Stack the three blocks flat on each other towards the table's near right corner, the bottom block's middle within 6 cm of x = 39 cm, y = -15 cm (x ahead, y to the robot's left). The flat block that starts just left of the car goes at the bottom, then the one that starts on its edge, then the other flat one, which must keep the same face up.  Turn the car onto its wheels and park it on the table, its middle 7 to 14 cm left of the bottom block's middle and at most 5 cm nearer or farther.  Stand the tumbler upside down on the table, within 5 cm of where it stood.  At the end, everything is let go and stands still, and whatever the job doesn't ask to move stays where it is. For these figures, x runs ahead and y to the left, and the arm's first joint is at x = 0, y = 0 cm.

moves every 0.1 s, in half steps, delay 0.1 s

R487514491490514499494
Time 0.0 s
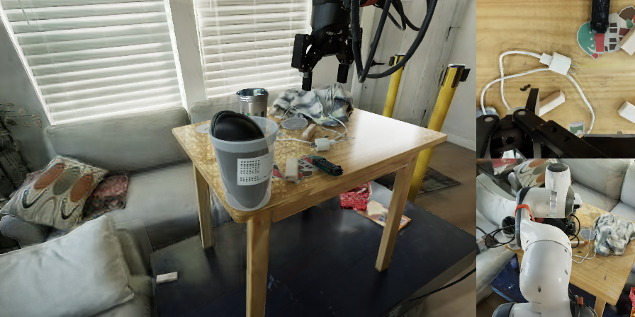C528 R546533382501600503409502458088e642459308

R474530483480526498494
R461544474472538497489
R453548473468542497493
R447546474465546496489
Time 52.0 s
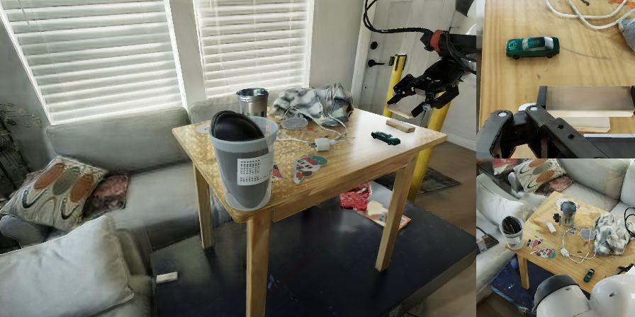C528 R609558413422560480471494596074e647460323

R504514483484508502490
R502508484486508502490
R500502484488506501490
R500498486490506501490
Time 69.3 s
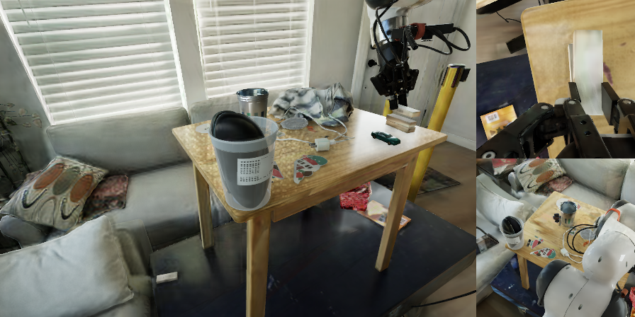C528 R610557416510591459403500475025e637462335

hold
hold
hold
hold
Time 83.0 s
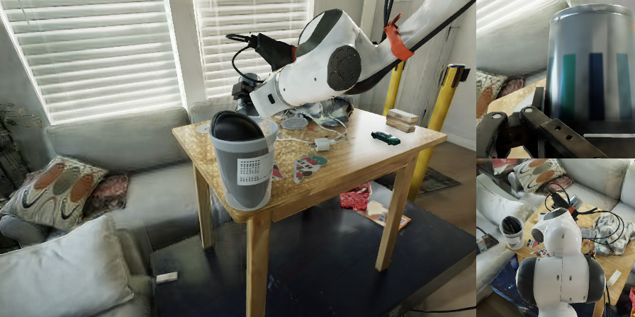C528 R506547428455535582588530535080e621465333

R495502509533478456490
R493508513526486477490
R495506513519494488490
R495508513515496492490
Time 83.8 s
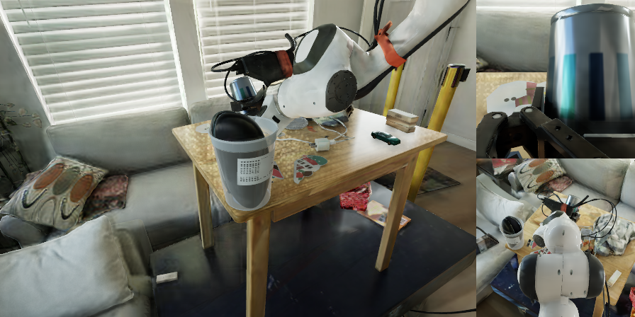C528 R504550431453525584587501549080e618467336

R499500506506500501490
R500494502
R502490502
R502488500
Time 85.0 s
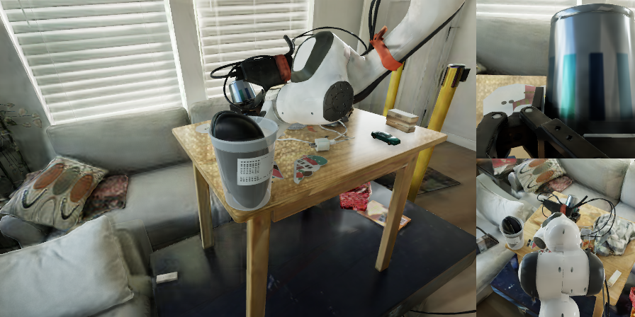C528 R504551432453523585587500549080e617468336

hold
R504500498
R504502498
R504504498
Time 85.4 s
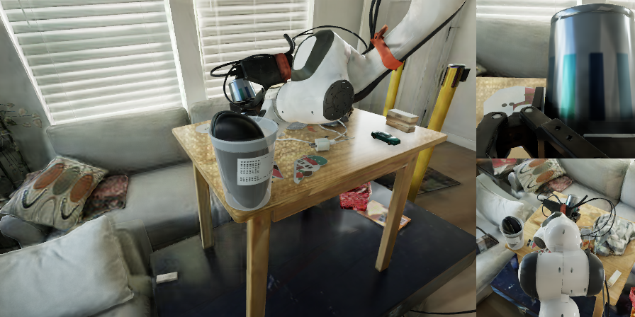C528 R504550432453522585587500549080e617467336

R504504498
R504504498
R504504498
hold
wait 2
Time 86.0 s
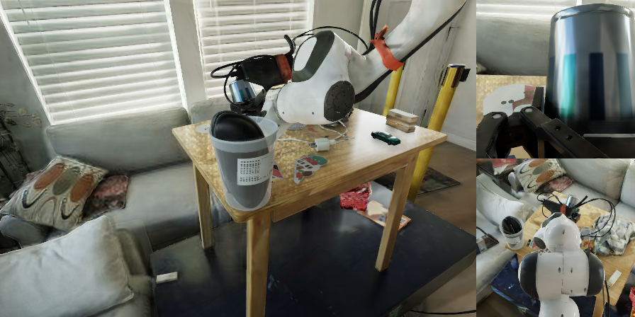C528 R504551432453523585587500549080e617467336

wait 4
R500514500
R500528500
R500540500
R498546502
R500546496
R503542488
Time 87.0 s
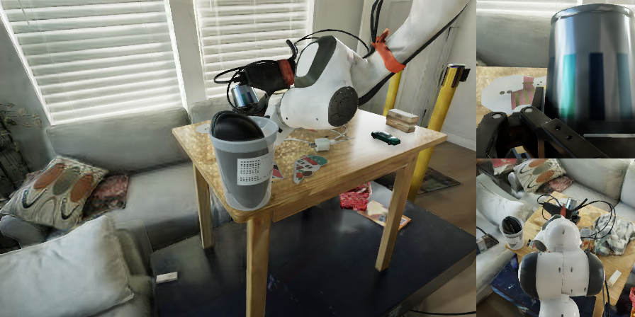C528 R505554431452522585587500549080e617467336

R508548477
R513552468
R516558462
R519564456494498497490
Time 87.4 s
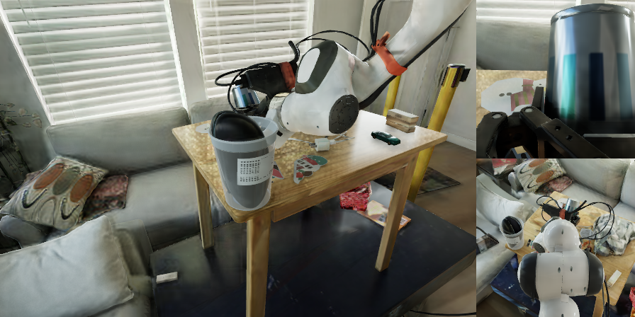C528 R506554430452519586588500548080e617467336

R519568456493498495490
R520572458493498495490
R516570464491500495490
R513570470491500493490
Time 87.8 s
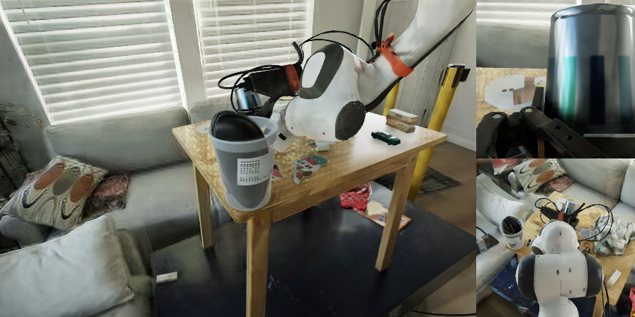C528 R507554427452517586587500549080e618467334

R511552475489500493490
R510534477489500493490
R510534477489500493514
R508534479489500493508
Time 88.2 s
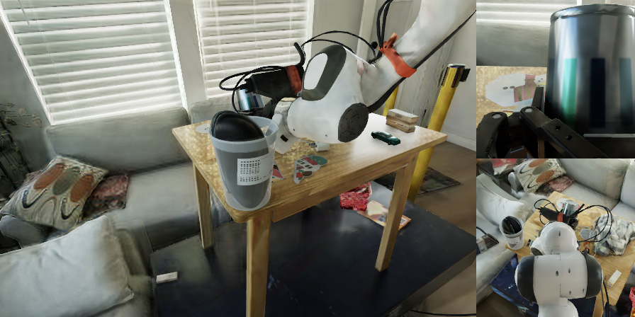C528 R508554426452518586587500549080e618466333

R506534483491500495508
R505528489493502495500
R501518494494502497500
R498512496
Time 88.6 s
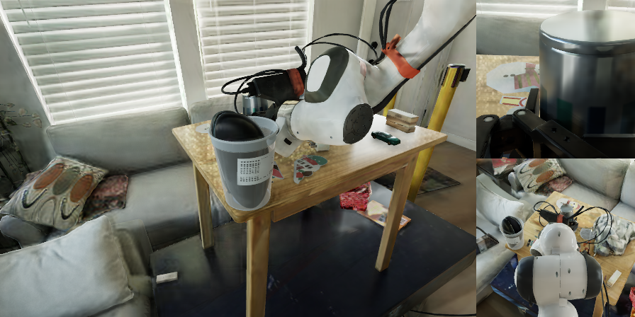C528 R509557424452521585587500549088e618466333

R496510496
R496506498
R496504500
R496502502
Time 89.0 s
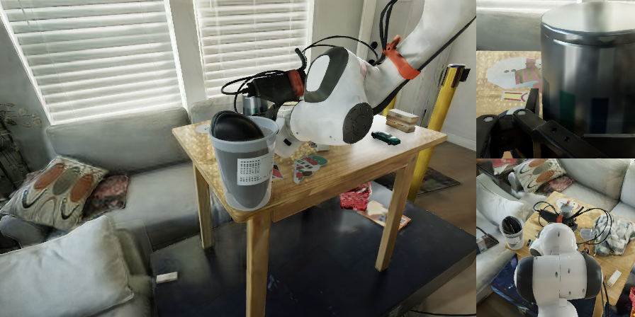C528 R509558423452523585587501549088e618466333

R498502504
R505474491
R512446479
R523412455
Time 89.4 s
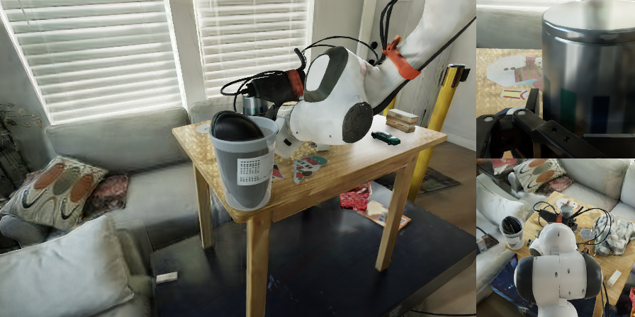C528 R509557422453524585587500549088e620465331

R535386438
R545384431
R555392430
R549430448
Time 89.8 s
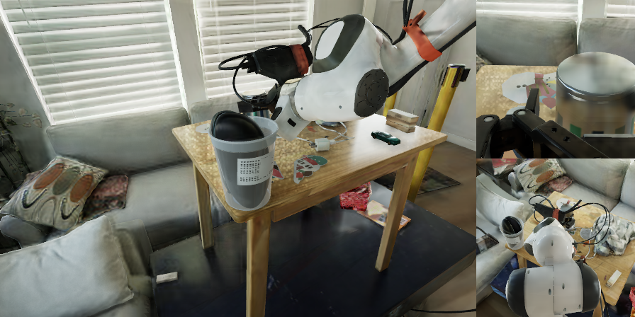C528 R511541415452524584587501549088e627462323

R539464468
R529492485
R519506494
R516510496
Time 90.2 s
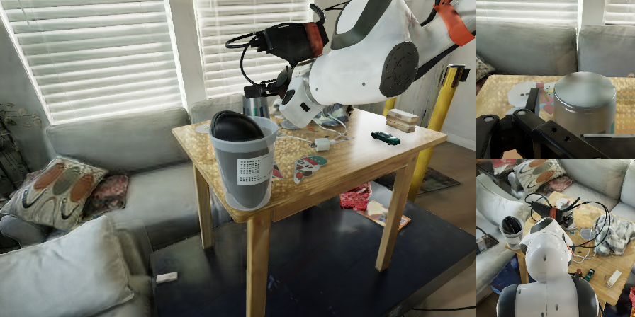C528 R514536411452523584587501550088e633460316

R512506497
R512502499
R508498499
R506494501
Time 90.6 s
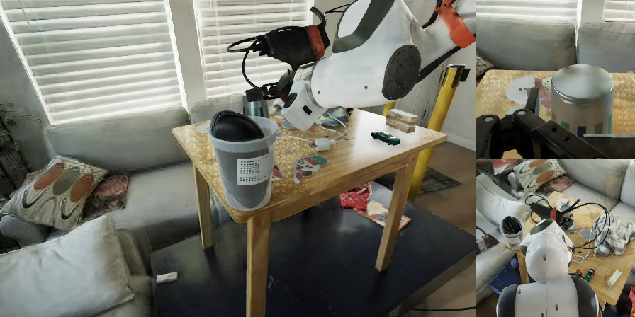C528 R515538411452524584587500550088e633460316

R504494502
R504496502
hold
hold
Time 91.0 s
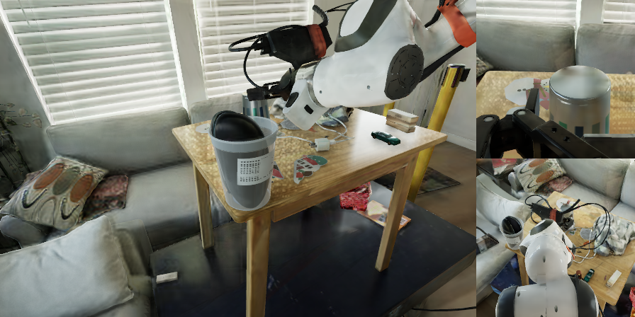C528 R516537410452523585587500549088e634460316

hold
hold
hold
R491524511
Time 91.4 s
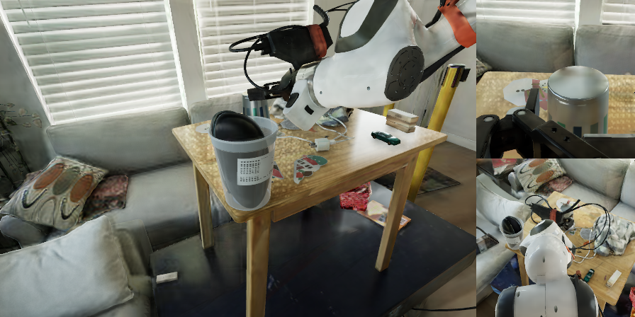C528 R516537411452523585587500549088e633460316

R484548522
R474572535
R463590544
R458584543
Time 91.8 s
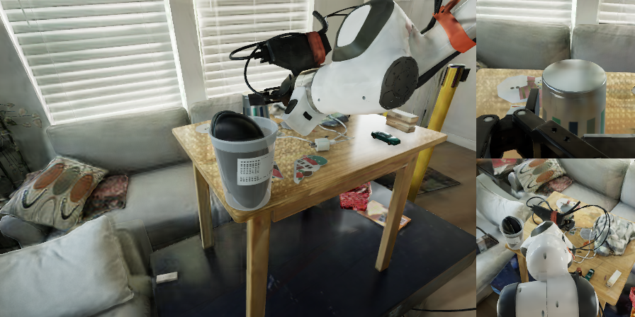C528 R517543413454523586588498548088e630461319

R453574545
R450564544498496504500
R454546539498496504500
R459532533498496504500
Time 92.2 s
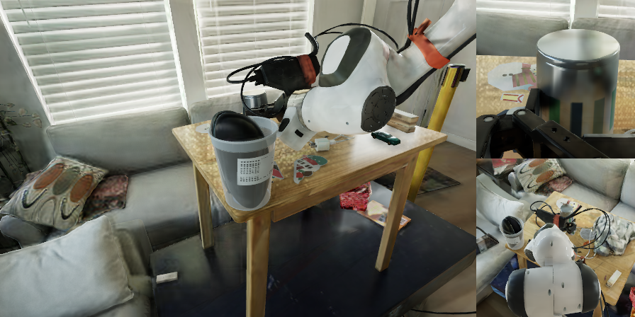C528 R514552418455523586588497547088e624463326

R464520524498496504500
R470512519498496504500
R473508515498494504500
R475508513498494504500
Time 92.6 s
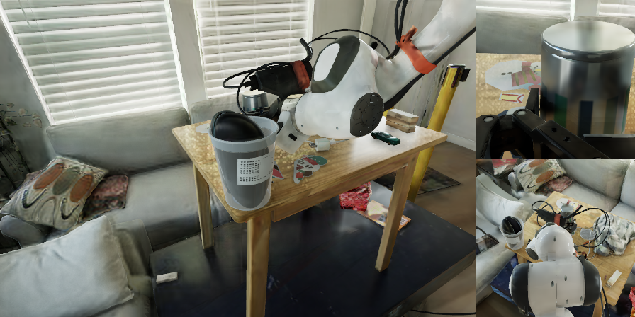C528 R512553420455523586588497547088e622464329

R477510511498496504500
R479512510498496504500
R481512508498496504471
R487510507498498502471
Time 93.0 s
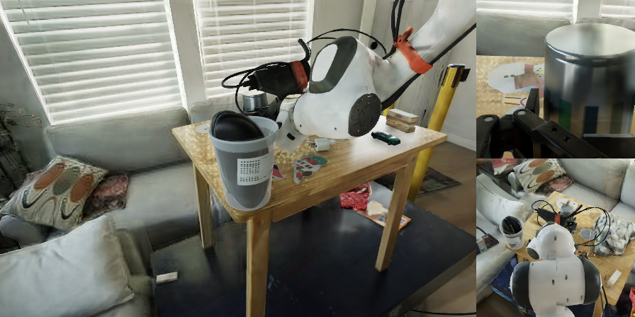C528 R510554421453522585587499548085e621464330

R492506505498498500475
R498502502498500500482
R502502498498500500482
R502502496498500498482
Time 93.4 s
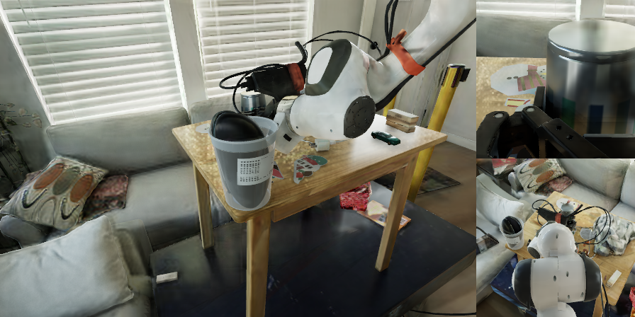C528 R509554422453522585587500549078e620465331

R502502496
R502502496
R502502496
R504502496
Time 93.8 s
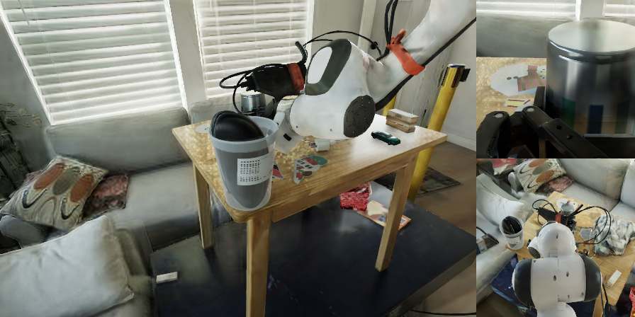C528 R509554422453522585587500549078e620465331

R502492496
R498484496
R488480497
R480478498
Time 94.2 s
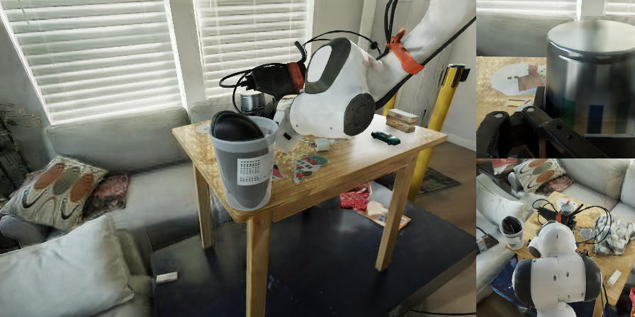C528 R508554422452524585587500549078e620465331

R472482501
R466488506
R473500509
R481510510
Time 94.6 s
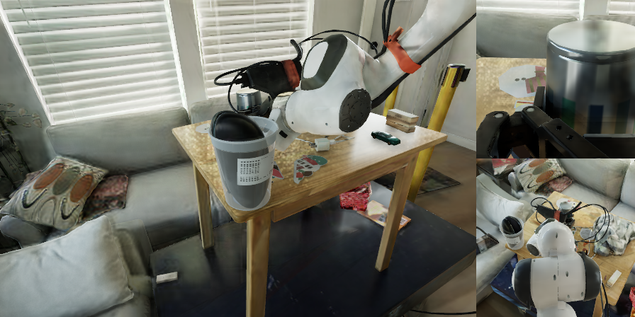C528 R505554421452524584587500550078e619465331

R487512509
R493508509
R495508507
R497508506
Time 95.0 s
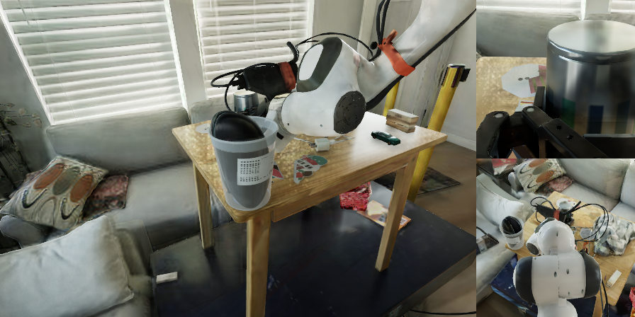C528 R504554422452524584587501550078e618466333

R497508506
R497508506
R496508504504502500514
R498508504504502500510
R498508504504502500510
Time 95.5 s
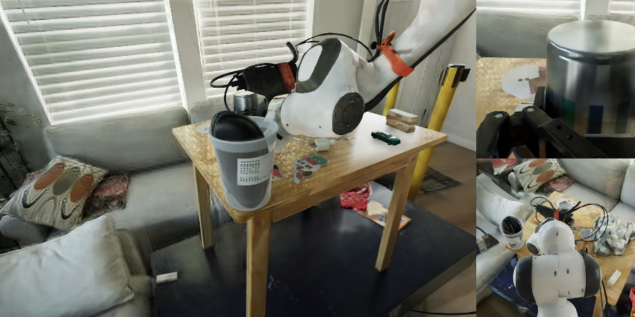C528 R504555422452524584587500549082e617466333

R498502504
R496490502
R496482498
R496482498
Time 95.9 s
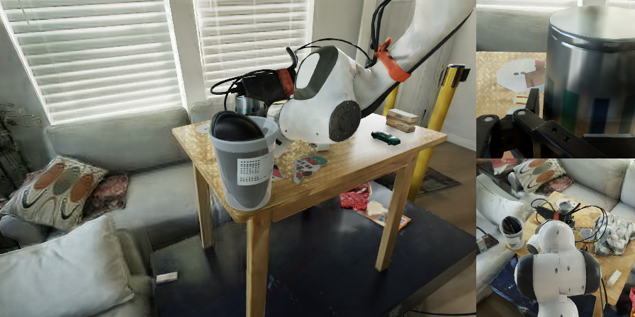C528 R504557423453523585588499548088e616467334

R500486498
R502492498
R504494498
R506494497
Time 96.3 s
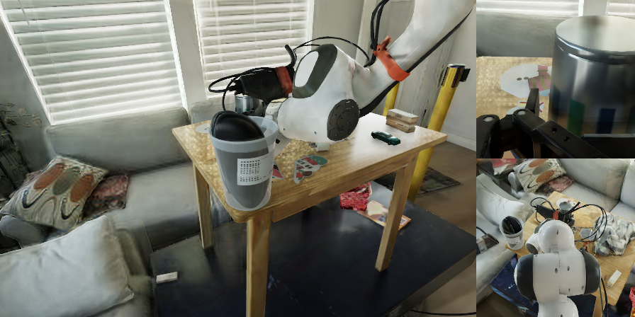C528 R503556423453523585587500548088e617467333

R514468484
R521444470
R535416450
R547402431
R554402426
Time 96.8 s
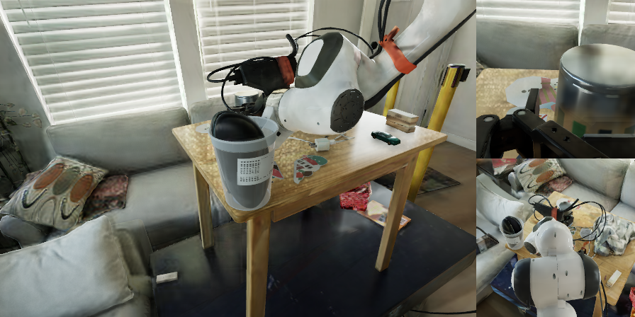C528 R504546419452520585587499549088e621464328

R558410425
R548444444
R538476464494500499500
R526502481494500497500
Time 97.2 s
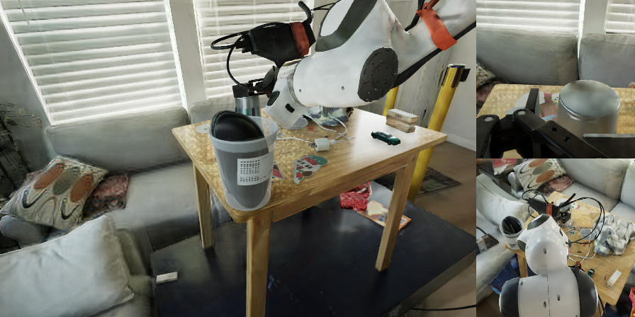C528 R509532411452519585587499549088e630461319

R517516490492502497500
R513520495492502497500
R510518497492502499500
R508512497
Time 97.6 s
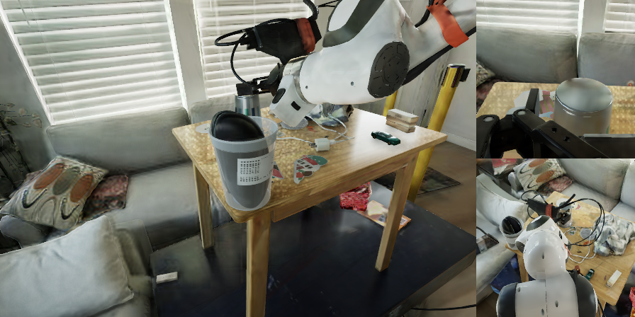C528 R510534410452521585587499549088e631460317

R506506499
R506502501
R504498502
hold
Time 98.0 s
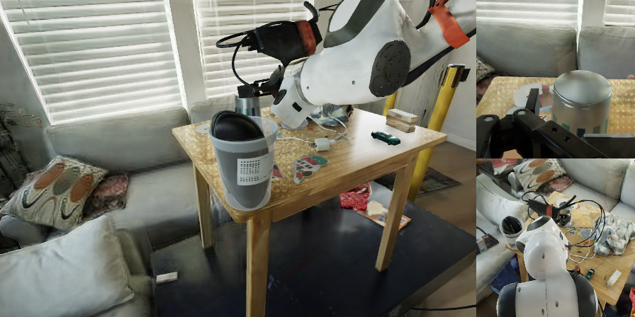C528 R511535410453523585587500549088e632460317

hold
hold
hold
hold
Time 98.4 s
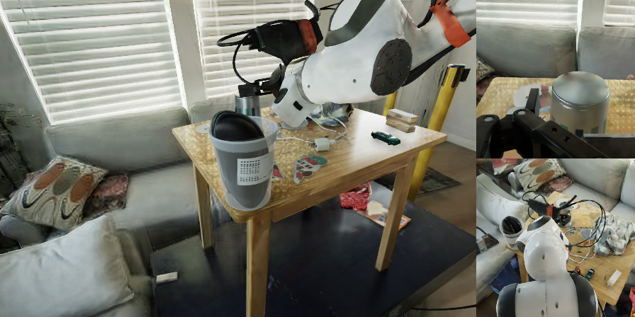C528 R511534410453523585587500549088e632460317

hold
hold
hold
hold
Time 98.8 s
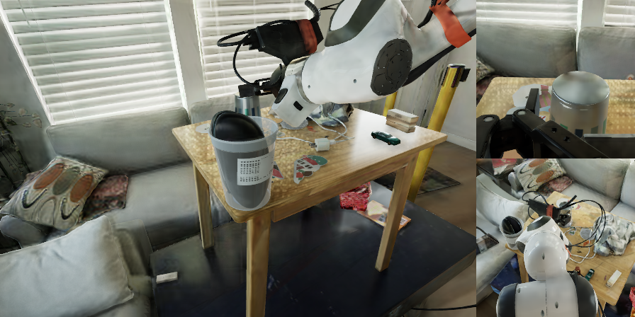C528 R511534410453523585587500549088e632460317

hold
hold
hold
hold
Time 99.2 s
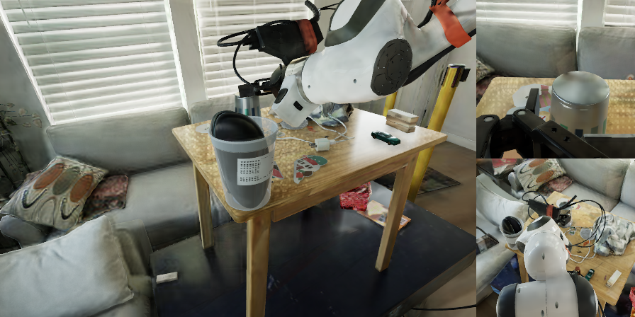C528 R511534410453523585587500549088e632460317

hold
hold
hold
hold
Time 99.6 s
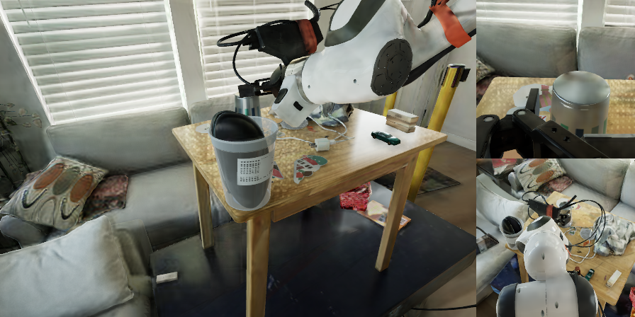C528 R511534410452523585587500549088e632460317

done
